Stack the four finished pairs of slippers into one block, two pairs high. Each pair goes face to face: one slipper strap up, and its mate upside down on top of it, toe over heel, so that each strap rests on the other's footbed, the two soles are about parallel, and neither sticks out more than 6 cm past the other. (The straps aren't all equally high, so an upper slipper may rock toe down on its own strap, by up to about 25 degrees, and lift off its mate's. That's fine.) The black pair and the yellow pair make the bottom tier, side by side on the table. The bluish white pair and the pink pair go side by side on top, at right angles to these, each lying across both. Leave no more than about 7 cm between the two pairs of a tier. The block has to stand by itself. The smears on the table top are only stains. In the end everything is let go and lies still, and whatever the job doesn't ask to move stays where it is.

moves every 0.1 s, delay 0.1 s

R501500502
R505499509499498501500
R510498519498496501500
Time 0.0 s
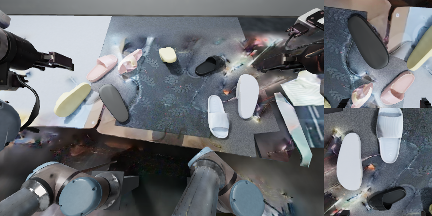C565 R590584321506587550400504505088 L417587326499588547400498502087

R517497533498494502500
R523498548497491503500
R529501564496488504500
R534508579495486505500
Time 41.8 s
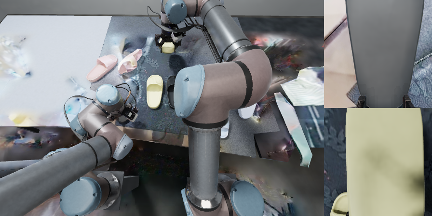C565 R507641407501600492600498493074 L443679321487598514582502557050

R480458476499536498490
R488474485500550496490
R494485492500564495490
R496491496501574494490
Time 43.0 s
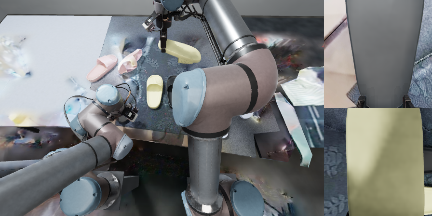C565 R502631401500600491480491402073 L443679321487598514582502557050

R500499500500584492490
R500499500500584493490
R500499500500564495490
R500500500500544496490
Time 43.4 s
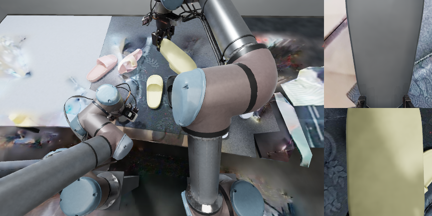C565 R502631401500600491427494432073 L443679321487598514582502557050

R500500500500525498490
R500500500500513499490
R499500500500506499490
hold
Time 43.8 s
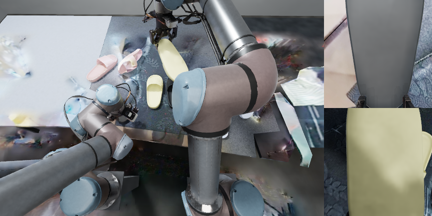C565 R502631401500600491411496455073 L443679321487598514582502557050

hold
hold
R497505498499502500490
R491519493497507500490
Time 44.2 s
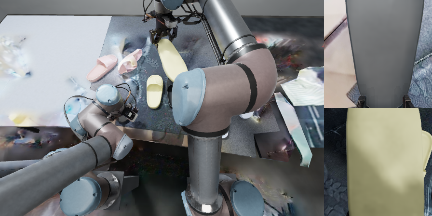C565 R502631401500600491410496457073 L443679321487598514582502557050

R483539485493514499490
R475561476489522498490
R469579467485528496490
R465589459483532495490
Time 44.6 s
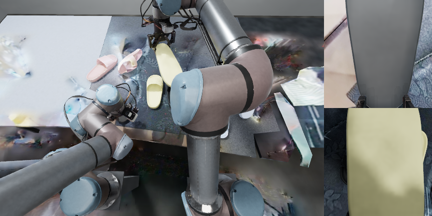C565 R499639398500599486406495466073 L443679321487598514582502557050

R466590455482532493490
R469581456483530493490
R477564464487523493490
R485543475491516495490
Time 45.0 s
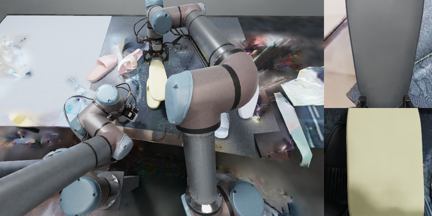C565 R491659388499596472400497492073 L443679321487598514582502557050

R491526484495509497490
R495514491497505499490
R497507495
R499504498
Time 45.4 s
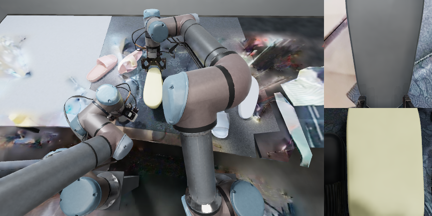C565 R488667384499594467400500502073 L443679321487598514582502557050

R499502499
hold
hold
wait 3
L499501500500500500538
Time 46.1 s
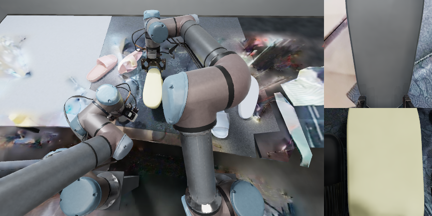C565 R487668383499594466400500503073 L443679321487598514582502557050

L499503500500500500538
R501504499 L498508501501500500538
R501508499 L498514502501500500538
R501511499 L497519503501500500529
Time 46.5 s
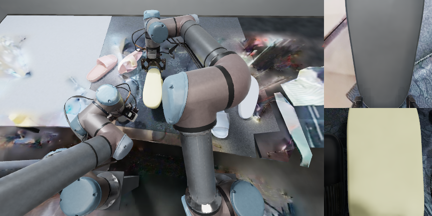C565 R487668383499594466400500503073 L443680321488598515582502557074

R501513499 L497522503501500500514
R500515499 L496524503
R500515499 L496524503
R500515499 L496525503
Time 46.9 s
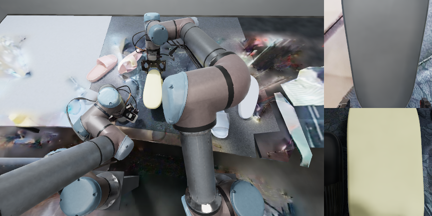C565 R487671383499594466400500503073 L442684322488598515582502557087

R500515499 L496525503
R500513499 L497520503
R500514499 L496517504
R500515500 L494513506
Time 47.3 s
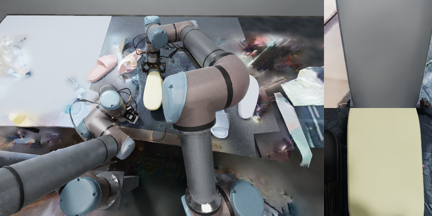C565 R487674383499594466400500503073 L442690323488598515582501557087

R500512500 L495509505
R500509500 L496506504
R500506500500501500515 L498504503500500500460
R500504500500501500515 L499502502500500500460
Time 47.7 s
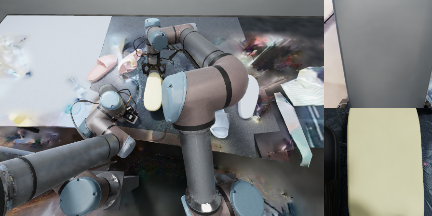C565 R487677383499594466400500503073 L440693324488598515582502557087

R500503499500501500515 L499501502500500500460
R500502499500500500515
R501501500500500500514 L500500501500500500460
L500500501500500500460
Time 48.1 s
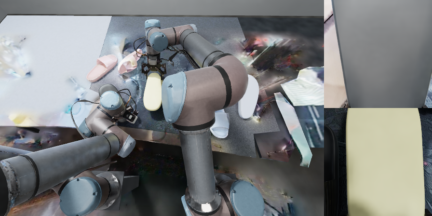C565 R487678383498594466400500504087 L440693324488598515582502557077

R501493505 L500493501500500500460
R501487510 L500486501500500500460
R501467517 L500465500
R501449523 L500447500
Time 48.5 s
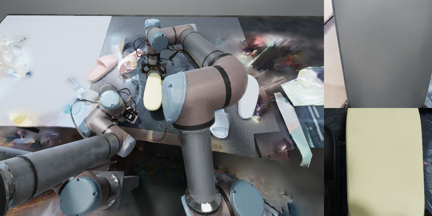C565 R487676384498594466400500504087 L440691324487598515582502557077

R513435510502508499500 L500439494
R524426496505516499500 L499436488
R524440490505515499500 L499451488503479497490
R519454490504512500500 L499467490506457494490
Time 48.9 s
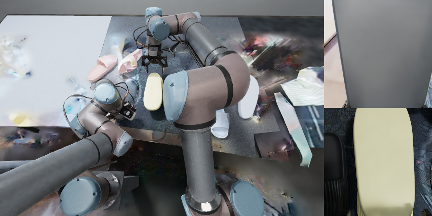C565 R490664386497594467400500509087 L440679323487598515582502557077

R512474493503507500500 L499481494508437491490
R506485496502504500500 L500491497510424489490
R503491499 L500495499511417487490
R501494500 L500498500512413487490
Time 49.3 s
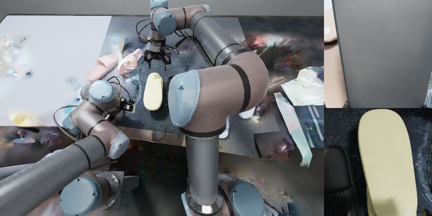C565 R493656384495595470401500517087 L440673321487598515549493587077

R501495500 L500498501512412486490
R501496500 L500499501512410486490
R501496500 L500499501509430489490
R501496500 L500499500506450492490
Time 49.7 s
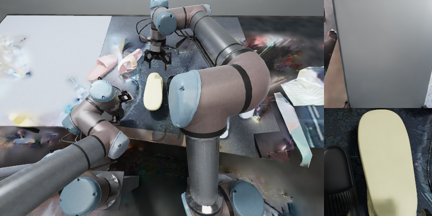C565 R493656384495595470402500517087 L440673321487598515481483597077

R501497500 L500499500504469495490
R500497500 L500500500502484498490
R500498501 L501500500501492499490
L501500500500496500490
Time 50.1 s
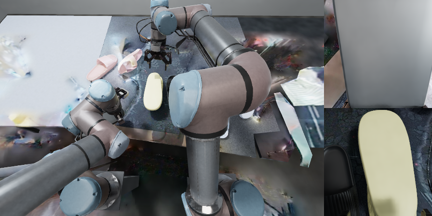C565 R493655384495595471402500517087 L440672321487598515450481584077

hold
hold
hold
hold
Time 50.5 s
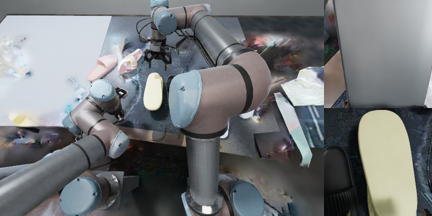C565 R493655384495595471402500517087 L440673321487598515448481583077

hold
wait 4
R503500499
R512498500500503500500
R526495500502507500500
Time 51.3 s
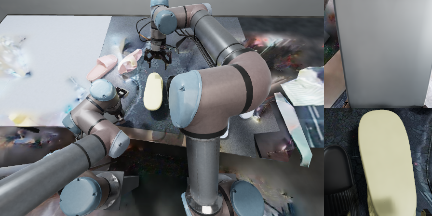C565 R494655384495596471402500518087 L440672321487598515448481583077

R544490499503512500500
R562485497505517500500
R579483492507522500500
R593482486508526500500
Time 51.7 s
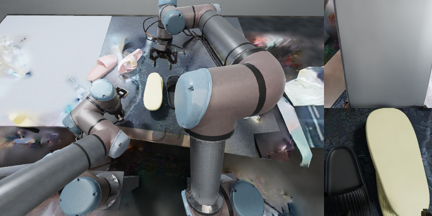C565 R503653384492596473403500526087 L440672321487598515448481583077

R604483477510530500500
R612485466510533500500
R616489454511536500500
R616494442512539499500
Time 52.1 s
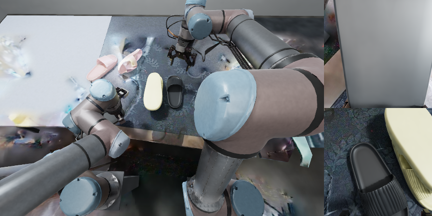C565 R531649379487598485414497551087 L440672321487598515448481583077

R587497451509530499500
R583502443509531499500
R579507435510532499500
R580513423511536499500
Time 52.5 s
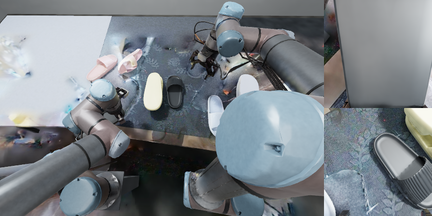C565 R551648367485599495429493570087 L440672321487598515448481583077

R577519414512538498500
R569526408512539498500
R559532407511539498500
R548536409511537498500
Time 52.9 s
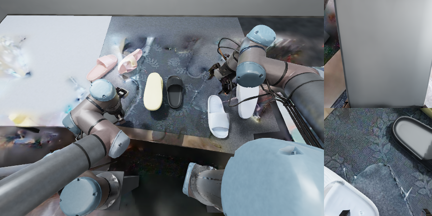C565 R571652348487599509454486587087 L440672321487598515448481583077

R537539415510535498500
R527540423509532498500
R519539432508528498500
R513535443507524498500
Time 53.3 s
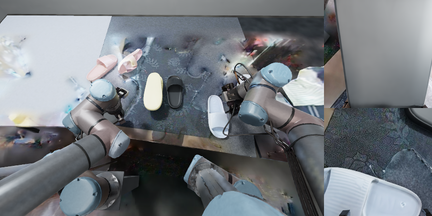C565 R582661325494598521484478596087 L440672321487598515448481583076

R508530455506519498500
R505522468505514499500
R502515480503509499500
R501509489502505499500
